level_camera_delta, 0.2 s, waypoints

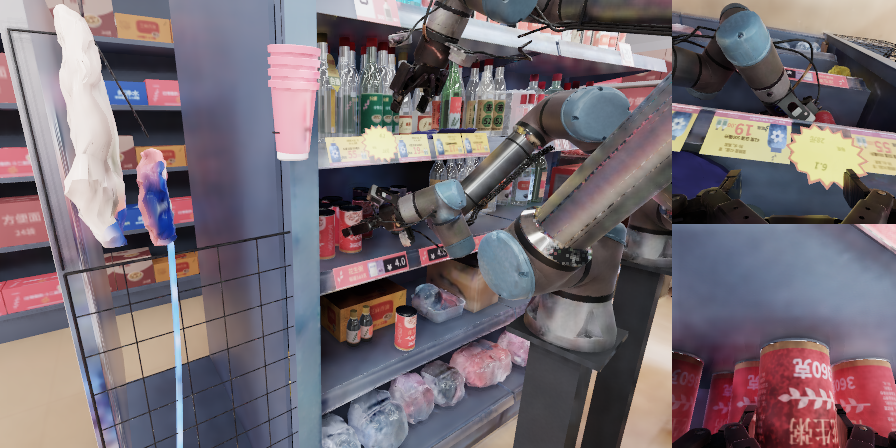R 39 297 983, -80 41 43, -48 0 -88, 65. L 164 -21 876, -31 87 38, -77 1 -64, 88. Camera 702, 0 27 96, 100 1 0

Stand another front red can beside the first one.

R502492499500500500459
